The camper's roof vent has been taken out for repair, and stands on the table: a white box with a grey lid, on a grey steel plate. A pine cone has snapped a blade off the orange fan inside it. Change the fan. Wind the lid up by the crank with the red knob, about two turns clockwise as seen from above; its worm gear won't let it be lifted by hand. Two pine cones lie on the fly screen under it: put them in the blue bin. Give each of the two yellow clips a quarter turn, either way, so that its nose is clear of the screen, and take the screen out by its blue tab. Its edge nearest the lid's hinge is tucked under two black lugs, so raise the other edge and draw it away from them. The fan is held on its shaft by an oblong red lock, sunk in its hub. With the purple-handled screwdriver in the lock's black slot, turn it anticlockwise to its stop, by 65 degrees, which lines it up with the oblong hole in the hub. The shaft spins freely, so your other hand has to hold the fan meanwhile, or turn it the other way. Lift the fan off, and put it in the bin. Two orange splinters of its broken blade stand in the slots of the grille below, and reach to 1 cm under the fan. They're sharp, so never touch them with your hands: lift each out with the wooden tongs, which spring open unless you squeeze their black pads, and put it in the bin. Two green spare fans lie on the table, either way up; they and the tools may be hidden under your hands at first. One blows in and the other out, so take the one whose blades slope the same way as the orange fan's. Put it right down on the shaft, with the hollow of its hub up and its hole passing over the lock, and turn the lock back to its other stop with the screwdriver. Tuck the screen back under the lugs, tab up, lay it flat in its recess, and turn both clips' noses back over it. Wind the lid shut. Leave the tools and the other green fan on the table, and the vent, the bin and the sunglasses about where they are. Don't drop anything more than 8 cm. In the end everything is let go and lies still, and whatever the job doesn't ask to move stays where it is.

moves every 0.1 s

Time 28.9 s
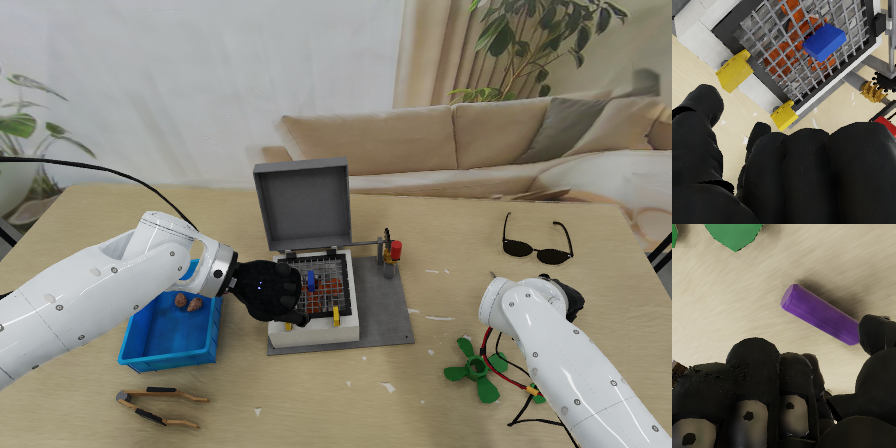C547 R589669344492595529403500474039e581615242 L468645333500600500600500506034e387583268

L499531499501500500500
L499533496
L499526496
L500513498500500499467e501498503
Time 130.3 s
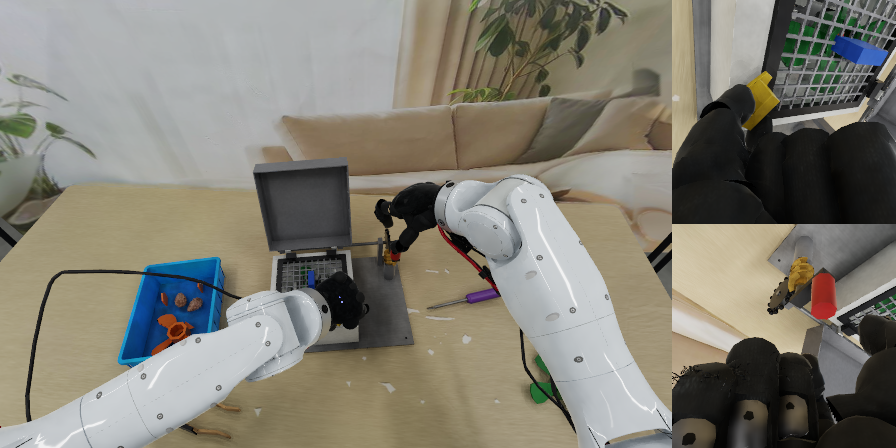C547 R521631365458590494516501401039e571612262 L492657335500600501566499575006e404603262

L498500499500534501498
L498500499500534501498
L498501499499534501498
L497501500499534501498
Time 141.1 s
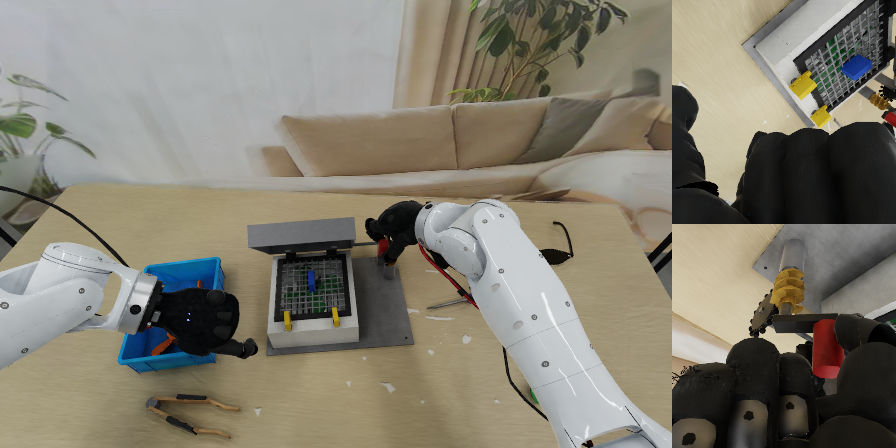C547 R516644367458590493516500401018e568613261 L446640319500600501599500511054e371564253

R524501494e519498492
R525501498
R525501505
R524501510
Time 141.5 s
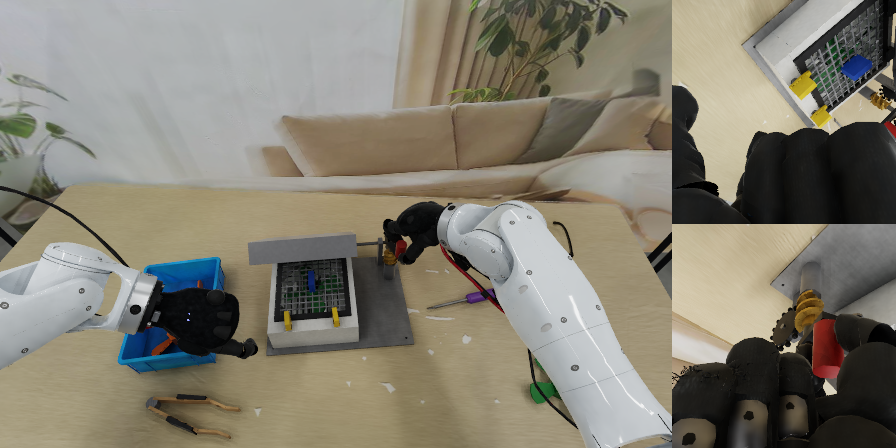C547 R524644366458590494516501401018e573612260 L446640319500600501599500511054e371564253

R519501515
R516501519
R510501521
R505501523
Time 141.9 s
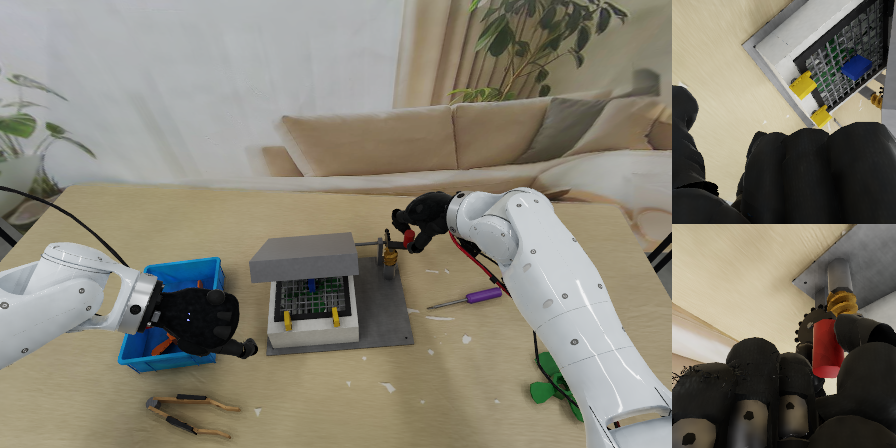C547 R529644374458590493516501401018e572609266 L446640319500600501599500511054e371564253

R499501522
R494501521
R488501516
R485501513
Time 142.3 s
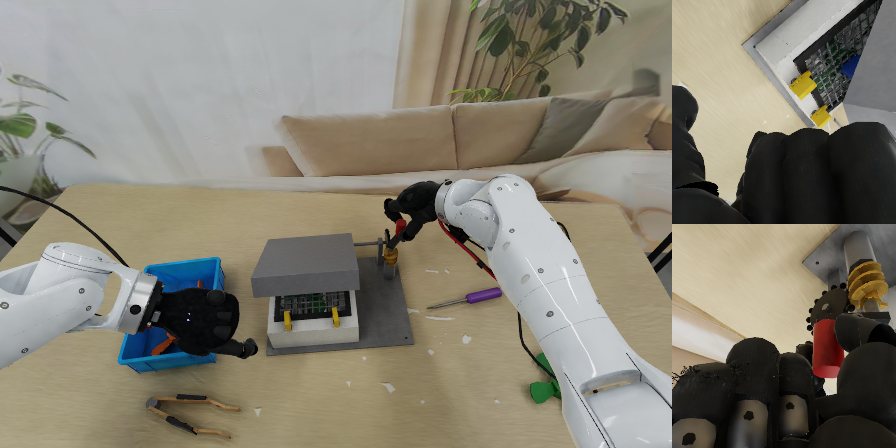C547 R525644381458590493516500401018e568606273 L446640319500600501599500511054e371564253

R482501507
R480501502
R481501496
R481501491
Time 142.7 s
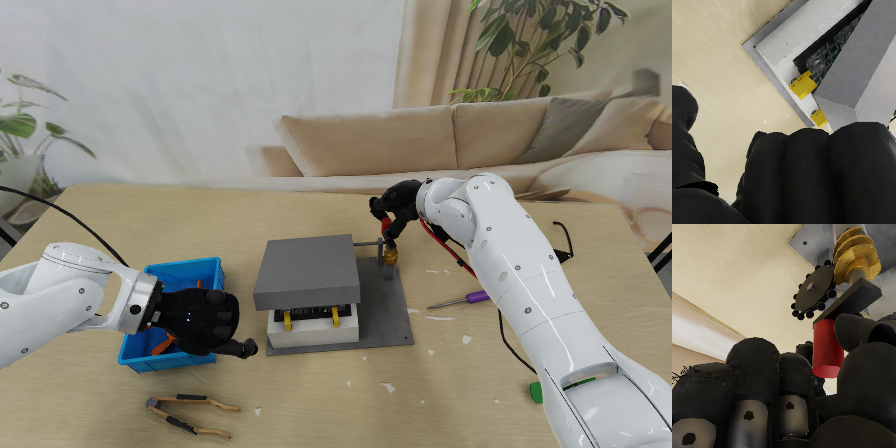C547 R518644382458591494515500401018e564606274 L446640319500600501599500511054e371564253

R483501484
R485501479
R495501478
R501501477
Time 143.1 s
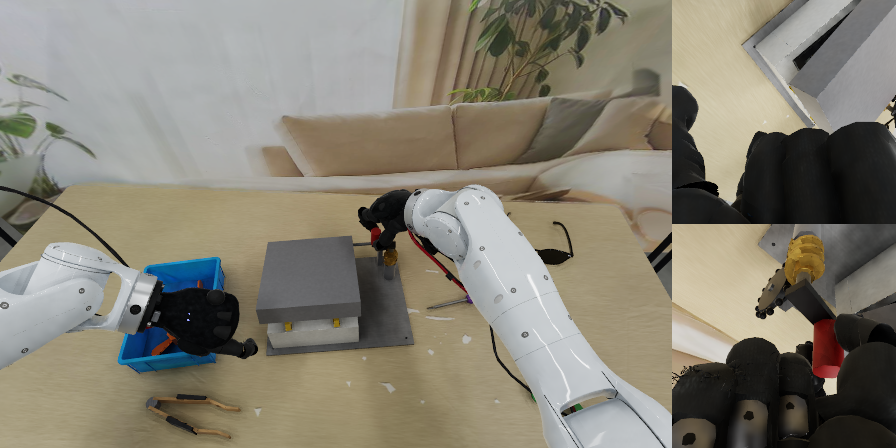C547 R512644374458591493516500401018e564610268 L446640319500600501599500511054e371564253

R508501478
R513501480 Le500496503
R518501484 Le500496503
R521501488
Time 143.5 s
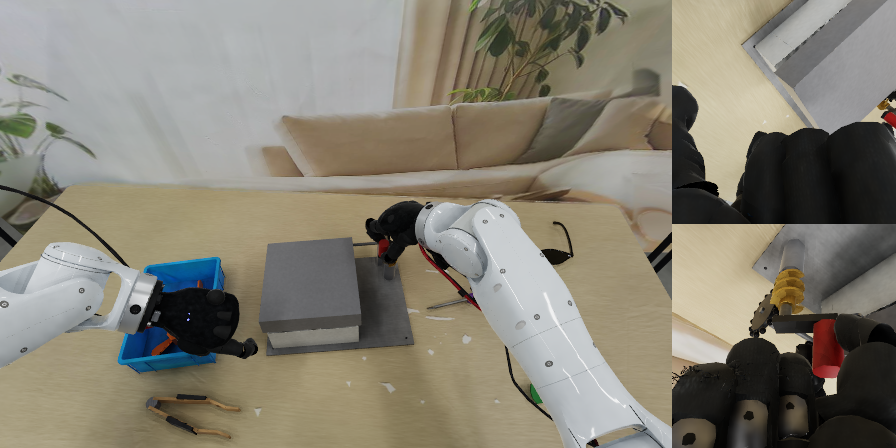C547 R516644366458590493516500401018e569613262 L446640319500600501599500511054e371564254

R520501494
R517501498
R510501500500501499527
R505501501500501499527
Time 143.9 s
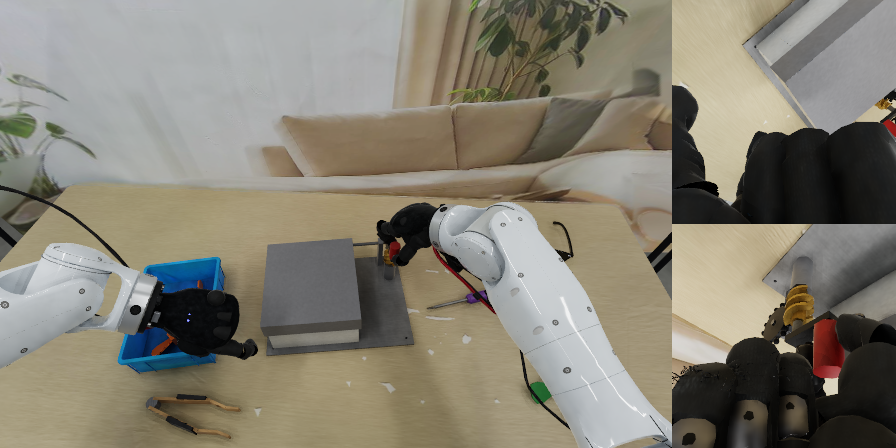C547 R521644365458591493516500401028e572613260 L446640319500600501599500511054e371564254

R503501500500500500520e505497501
Re505498501
R502501500
hold
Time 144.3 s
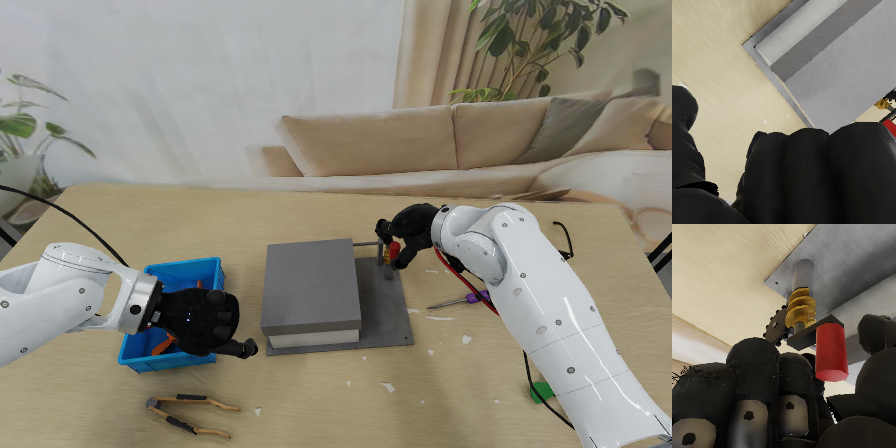C547 R522645365458591493516500401039e573612260 L446640319500600501599500511054e371563254

hold
R500491501
R500484500
R500480501
R501484501
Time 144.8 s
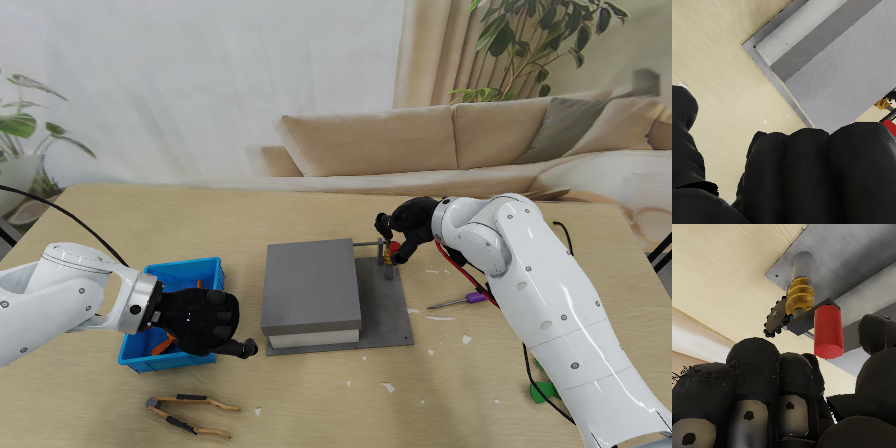C547 R521640365458591493516500401039e573612260 L446640319500600501599500511054e371563254

R501487501
R501490501
R501491501
R501491500
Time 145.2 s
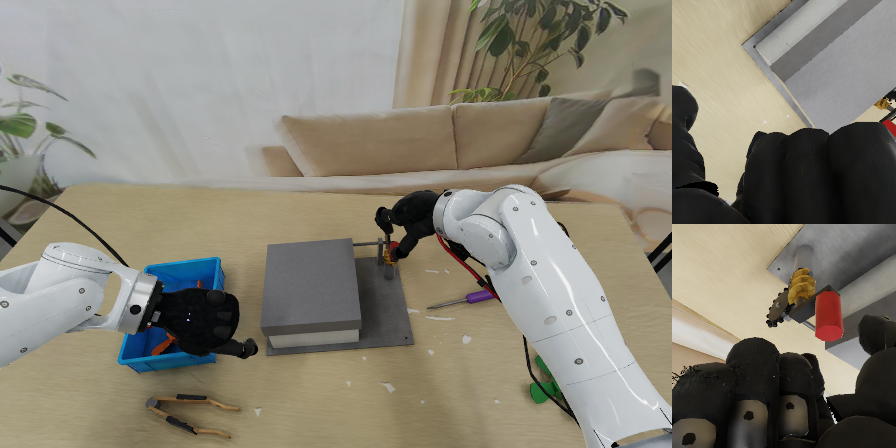C547 R521636365458591493516500401039e573611261 L446640319500600501599500511054e371563254

R501491500
R501491501
R501494501
R501497501
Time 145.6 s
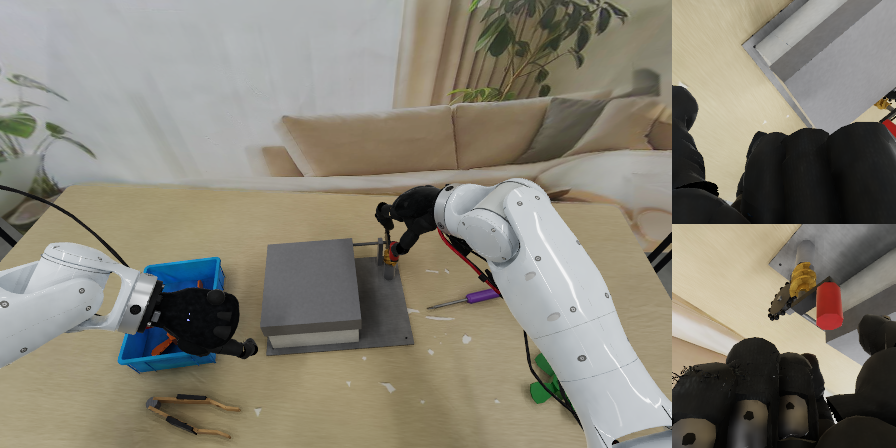C547 R521634365458591493516500401039e573611262 L446640319500600501599500511054e371563254

hold
hold
R513494493500500500507
R524489486500500500507
R531488484500501499510
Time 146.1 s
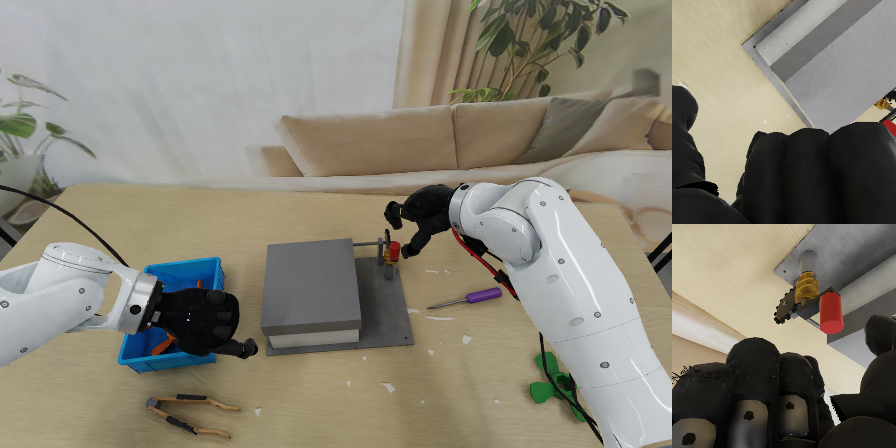C547 R527631362458590493516500401046e577611259 L446640319500600501599500511054e371563254

R530489483500500499508
R530489483500500500510
R531489483500500500508
R519494490
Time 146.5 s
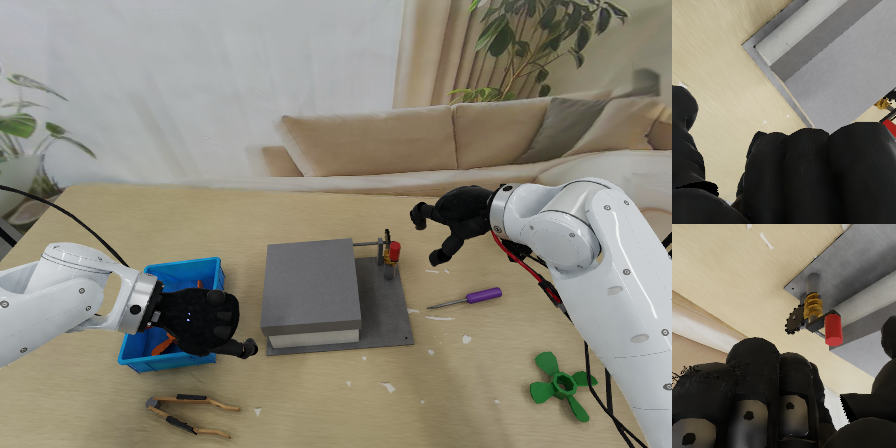C547 R538626356458590493516500401057e584609253 L446640319500600501599500511054e371563254

R507499497
R499501498
R499501498
hold
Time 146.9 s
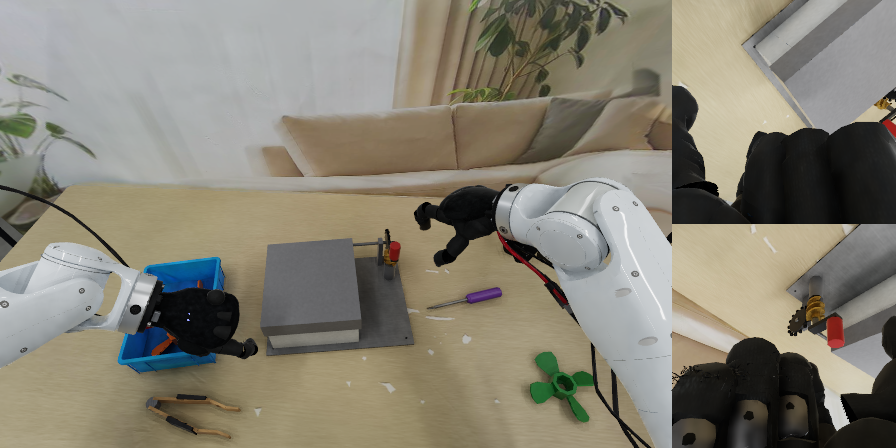C547 R539626355458591493516500401057e585609252 L446640319500600501599500511054e371563254

hold
hold
hold
hold
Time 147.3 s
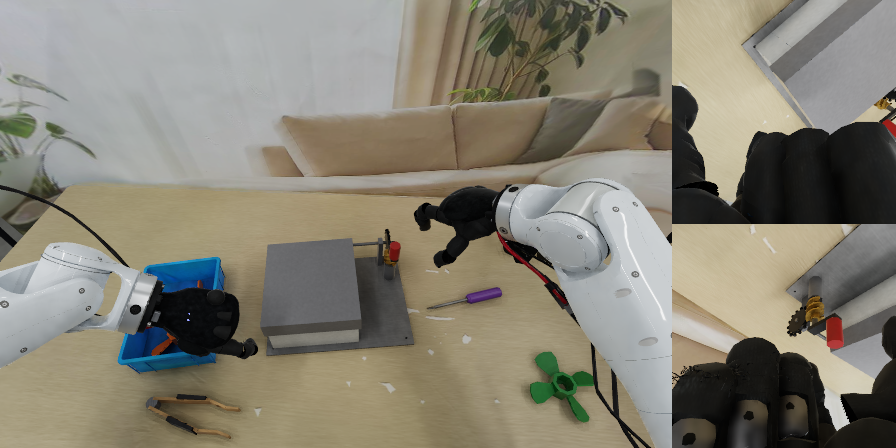C547 R539626355458591493516500401057e585609252 L446640319500600501599500511054e371563254

hold
hold
hold
hold
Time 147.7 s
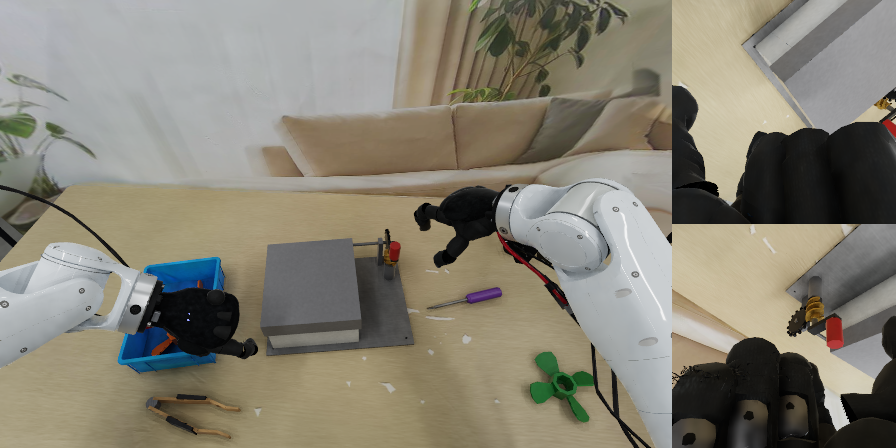C547 R539626355458591493516500401057e585609252 L446640319500600501599500511054e371563254

hold
hold
hold
hold
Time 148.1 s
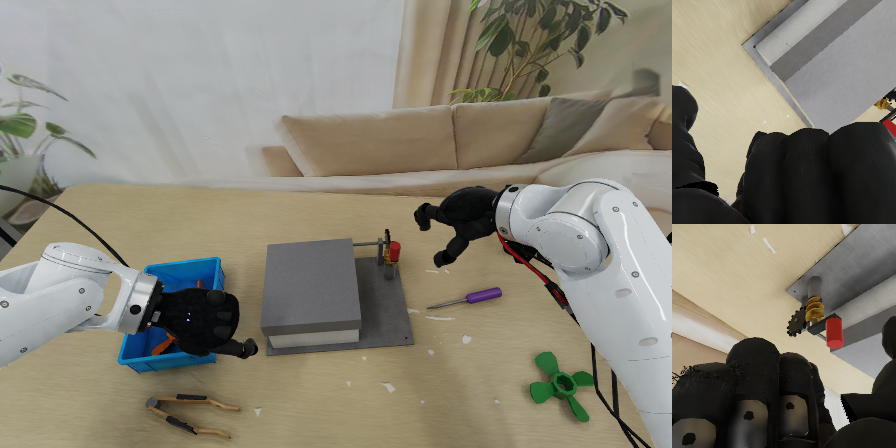C547 R539626355458591493516500401057e585609252 L446640319500600501599500511054e371563254

done
